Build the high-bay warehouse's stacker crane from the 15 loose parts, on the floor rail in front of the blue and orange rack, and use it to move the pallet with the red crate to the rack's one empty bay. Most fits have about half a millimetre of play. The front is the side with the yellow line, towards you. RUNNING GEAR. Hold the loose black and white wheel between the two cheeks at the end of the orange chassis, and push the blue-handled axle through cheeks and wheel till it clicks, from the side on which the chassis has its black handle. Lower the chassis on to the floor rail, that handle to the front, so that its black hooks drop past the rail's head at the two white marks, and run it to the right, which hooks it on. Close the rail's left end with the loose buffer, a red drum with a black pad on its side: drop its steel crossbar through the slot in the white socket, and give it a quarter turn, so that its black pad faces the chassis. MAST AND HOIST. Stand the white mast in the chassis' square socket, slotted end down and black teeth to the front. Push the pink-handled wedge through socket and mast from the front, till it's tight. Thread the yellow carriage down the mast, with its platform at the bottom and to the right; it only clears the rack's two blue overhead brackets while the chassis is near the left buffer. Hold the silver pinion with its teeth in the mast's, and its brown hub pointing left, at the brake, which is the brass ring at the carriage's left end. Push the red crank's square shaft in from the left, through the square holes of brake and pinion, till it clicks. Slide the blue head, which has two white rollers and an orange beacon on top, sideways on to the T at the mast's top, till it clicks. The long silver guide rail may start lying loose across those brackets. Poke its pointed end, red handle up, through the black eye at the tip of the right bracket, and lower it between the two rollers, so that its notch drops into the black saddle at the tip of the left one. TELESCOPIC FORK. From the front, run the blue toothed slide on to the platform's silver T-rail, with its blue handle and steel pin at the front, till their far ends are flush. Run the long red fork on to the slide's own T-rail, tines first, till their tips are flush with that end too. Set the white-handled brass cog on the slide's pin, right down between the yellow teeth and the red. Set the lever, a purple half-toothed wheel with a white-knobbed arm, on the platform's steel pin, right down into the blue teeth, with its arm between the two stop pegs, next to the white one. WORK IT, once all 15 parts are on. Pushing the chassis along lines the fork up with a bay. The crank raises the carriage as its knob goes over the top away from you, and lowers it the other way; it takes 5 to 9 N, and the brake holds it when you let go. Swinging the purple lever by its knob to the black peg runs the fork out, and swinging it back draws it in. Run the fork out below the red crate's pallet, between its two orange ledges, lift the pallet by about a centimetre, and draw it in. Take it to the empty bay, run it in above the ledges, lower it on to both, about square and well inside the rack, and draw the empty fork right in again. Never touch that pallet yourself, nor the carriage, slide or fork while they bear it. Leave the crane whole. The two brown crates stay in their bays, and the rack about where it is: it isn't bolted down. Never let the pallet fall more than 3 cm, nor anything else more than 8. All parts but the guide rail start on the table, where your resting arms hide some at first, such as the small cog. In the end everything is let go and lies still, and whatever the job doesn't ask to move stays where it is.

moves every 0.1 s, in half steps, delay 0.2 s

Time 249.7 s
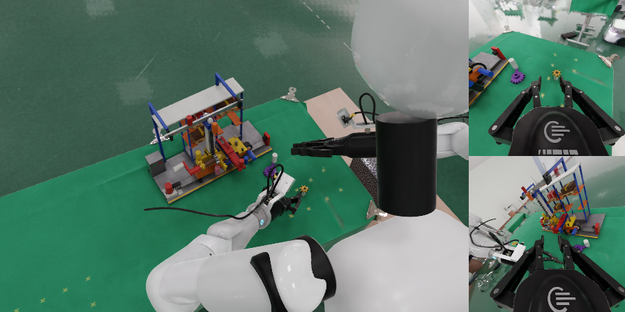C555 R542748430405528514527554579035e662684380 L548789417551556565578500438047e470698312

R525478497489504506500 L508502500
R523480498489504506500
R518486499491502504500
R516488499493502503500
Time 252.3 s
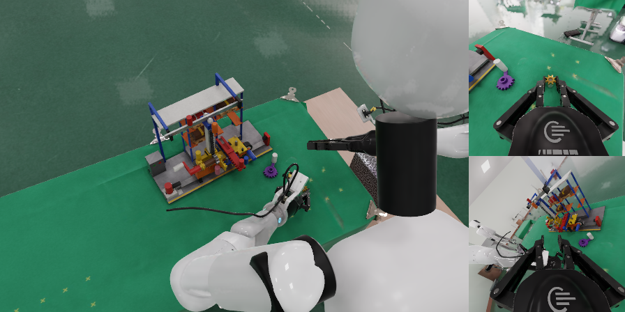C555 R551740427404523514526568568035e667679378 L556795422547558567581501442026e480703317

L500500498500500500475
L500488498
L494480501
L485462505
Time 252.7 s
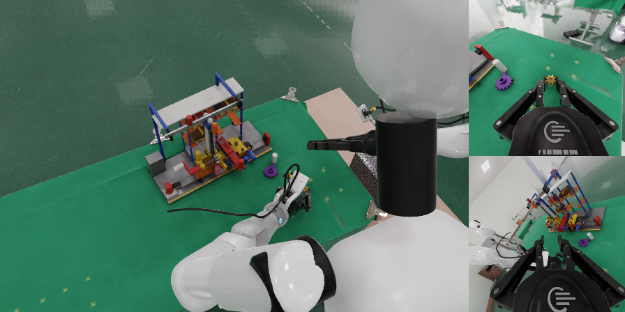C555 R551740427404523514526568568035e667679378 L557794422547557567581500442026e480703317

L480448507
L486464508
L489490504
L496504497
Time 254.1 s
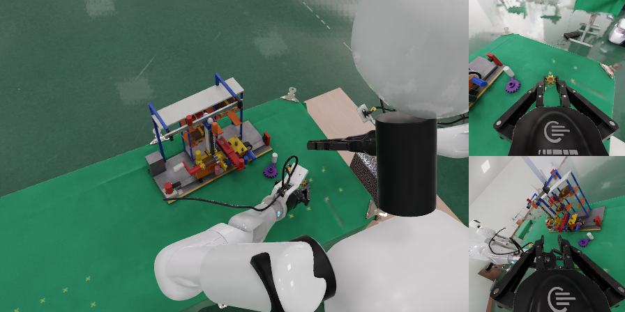C555 R551740427404523514526568568035e667679378 L555786423548557567582499443026e473697319

L496480499487478469490
L496476501489478470490
L496478499488480467490
L496476499488480467490
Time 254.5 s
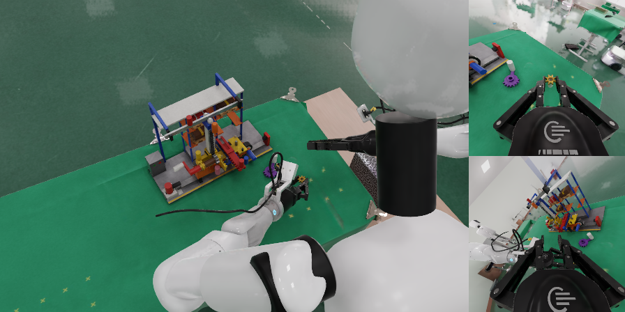C555 R551740427404523514526568568035e667679378 L553782423549552570587477457026e473699314

L491476502490480468490
L496478499488480465490
L496478501488480467490
L496476501488480467490
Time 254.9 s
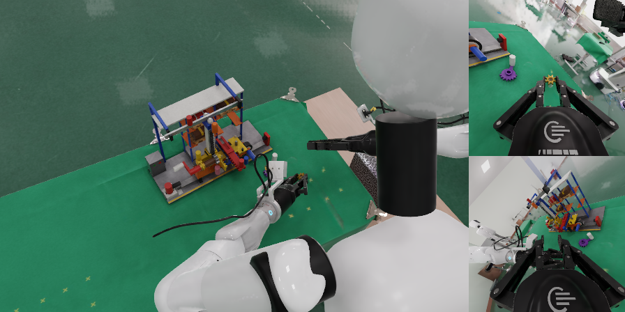C555 R551740427404523514526568568035e667679378 L552777423550547573584454472026e474702307

L498474500490482466490
L496476501490482466490
L494478501488482465490
L496476501488482465490
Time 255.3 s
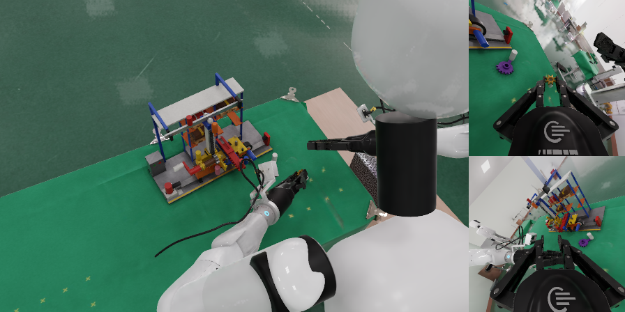C555 R551740427404523514526568568035e667679378 L551772424550541576573433488026e476703302

L494476501490482466490
L494478501490484466490
L498478502490484466490
L499474504491484464490
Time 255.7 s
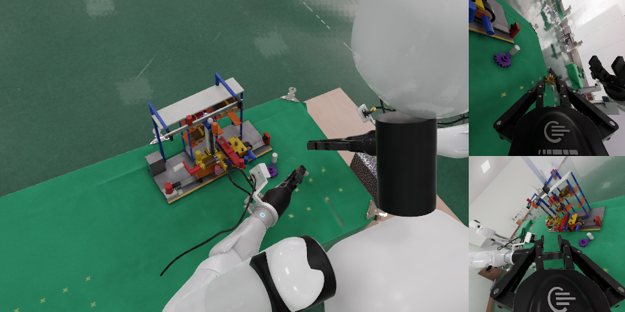C555 R551740427404523514526568568035e667679378 L549768424550535580555417502026e478705298

L500474502491484464490
L495474503491486464490
L497474504491486464490
L495476503491486464490e519510485
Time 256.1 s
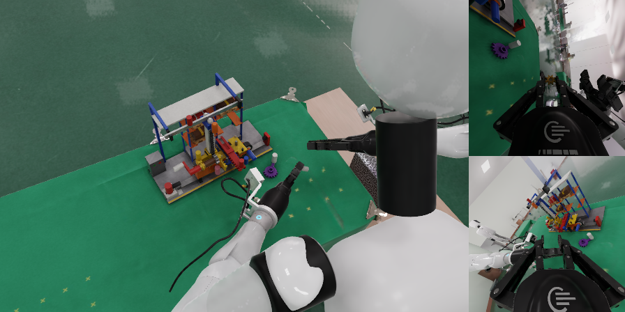C555 R551740427404523514526568568035e667679378 L548763424548528583532406514026e480706295

L498476502491486462490
L496478501494488466490
L495478503493488464490
L493478505493488462490
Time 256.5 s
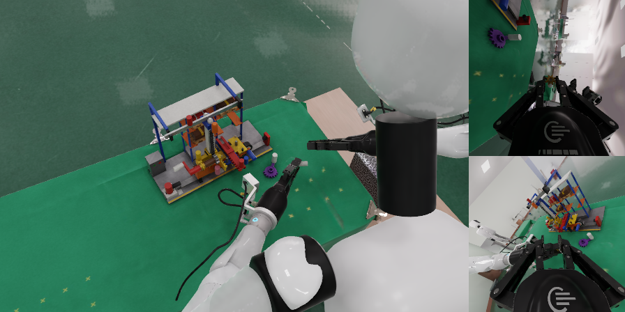C555 R551740427404523514526568568035e667679378 L546759424546522586505403522026e483707292

L493476505493486462490
L493478503493486462490
L495476503493488462490
L493478505495490462490
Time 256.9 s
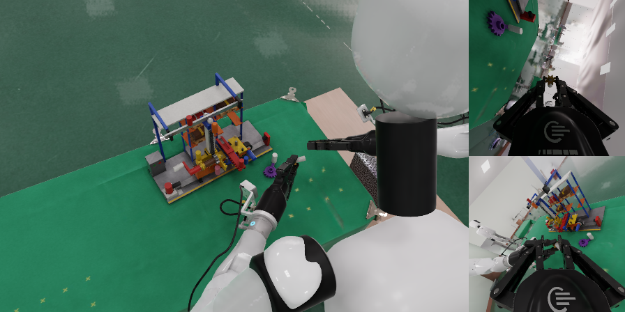C555 R551740427404523514526568568035e667679378 L544755425543515589477406527026e485708291

L493478505495490462490
L493478503495490462490
L496476501495490460490
L496478501495490460490
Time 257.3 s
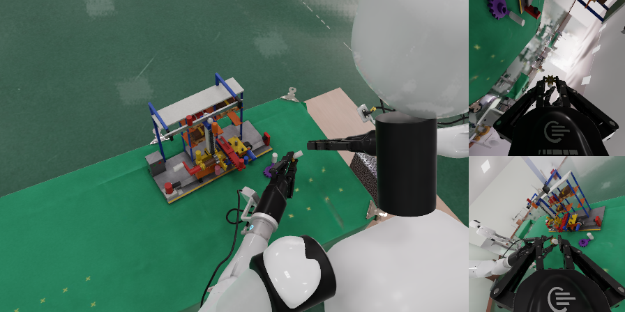C555 R551740427404523514526568568035e667679378 L542751426539508592451418528026e488710290

L495478503495490460490
L498486502498494477490
L502494500499498494490
L504498501
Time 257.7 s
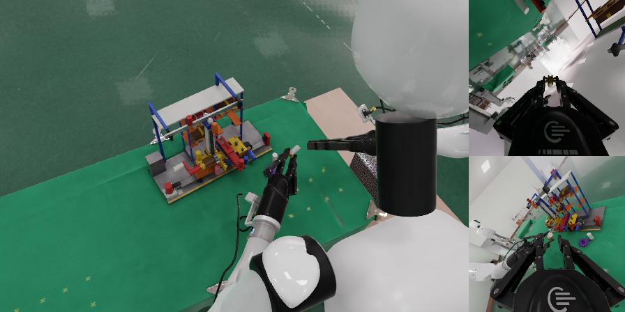C555 R551740427404523514526568568035e667679378 L540748426534502594430434527026e491711290

hold
hold
hold
hold
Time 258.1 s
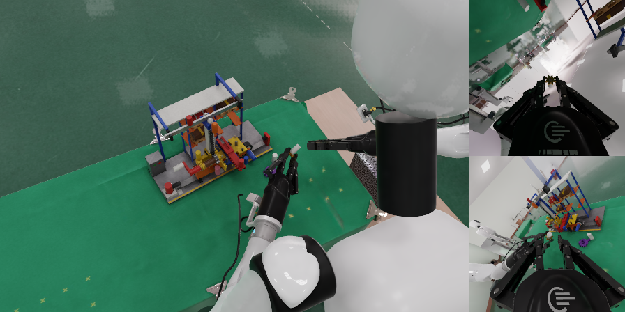C555 R551740427404523514526568568035e667680378 L540747426533502594428435526026e492711290

R484504499
R472508499498498500500
R471508494
R478508498
R482508497
R480506496
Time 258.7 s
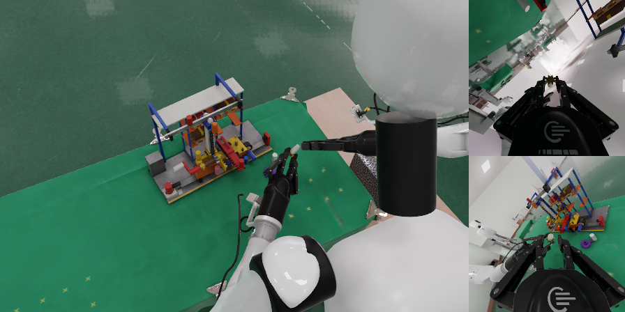C555 R547741428403523513525569568035e665681379 L540747426533502594429435527026e492711290

R484506497
R484506497
R484506497
R484504497
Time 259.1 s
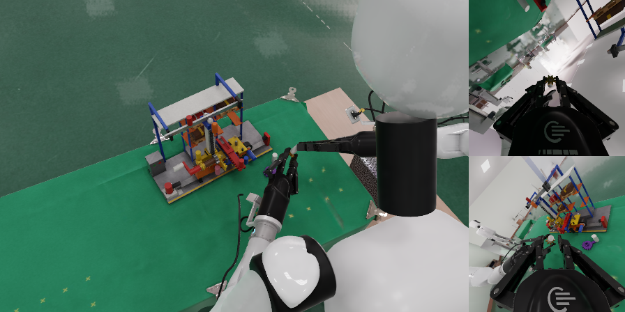C555 R544742428403523513525569568035e664682379 L540747426533502594429435527026e492711290

R490502498500498500465
R496502497500498500465
R498502498500500500476
R499502496498500500486
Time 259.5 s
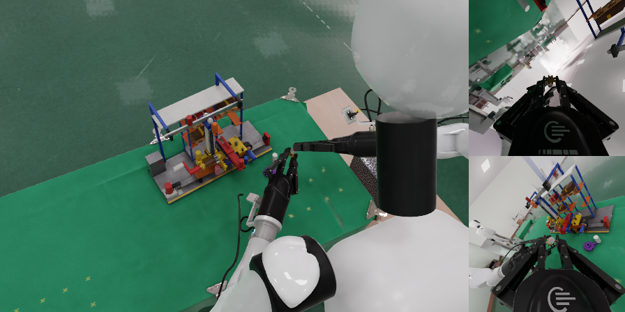C555 R542742428403522513525569568020e663683380 L540747426533502594429435526026e492711290

R501502496498500500486
R501502496500500500486
hold
hold
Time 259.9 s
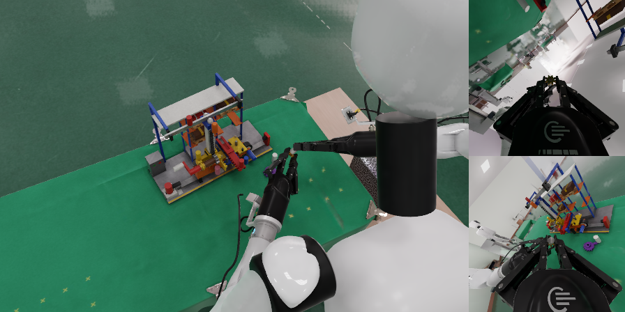C555 R542743428403523513525569568015e663683380 L540747426533502594429435526026e492711290

hold
hold
L500500500500500500514
L500500500500500500510
L500500500500500500508
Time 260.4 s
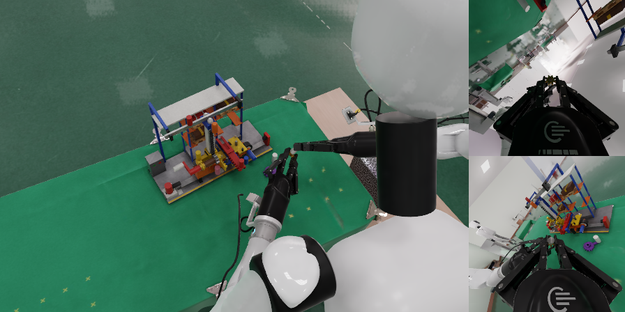C555 R542743428403522513525569568015e663683380 L540747426533502594429435527026e492711290

R499498504
R499498504
R499498504
R499498504
R499498504
hold
L490500476
L483498452
R474510507510494490490 L464508455501500516500
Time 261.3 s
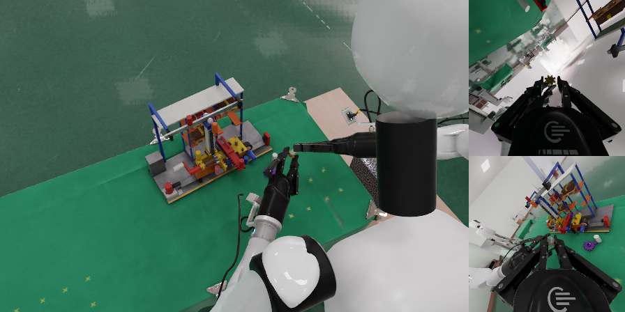C555 R542743427403523513525569568015e663683380 L540747425533502594428435526035e492711289

R446520514518490479490 L452512473505500529500
R455508512515492485490 L463510489502500521500
R457510512517490485490 L469512492502500523500
R447526512521488477490 L462512495504500531500
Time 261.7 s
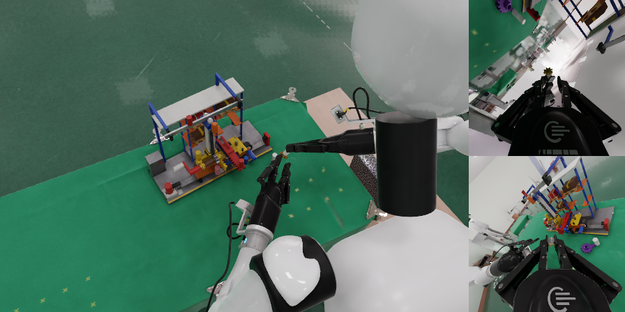C555 R535745429405529511528562573015e661682383 L533748419533504594436427525035e488708283

R455510510517492485490 L468512496502498523500
R453508512517490485490 L468512496502498523500
R448528515519488477490 L464514495502500531500
R453506512517490487490 L466512498500500522500
